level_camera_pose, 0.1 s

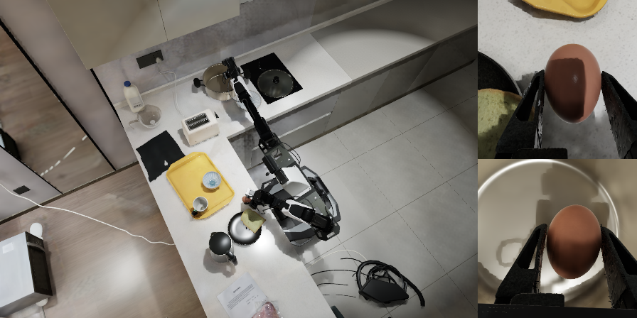R -83 1746 1614, -34 76 55, 85 0 52, 43. L 48 1795 680, -68 68 28, 38 0 92, 44. Camera 1865, 0 88 47, 100 0 0
R479936653466576555585500552043 L512949420432568528538500592044

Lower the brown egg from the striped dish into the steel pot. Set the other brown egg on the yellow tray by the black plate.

R479946654467578553585501552033 L510951429434568534546500589033
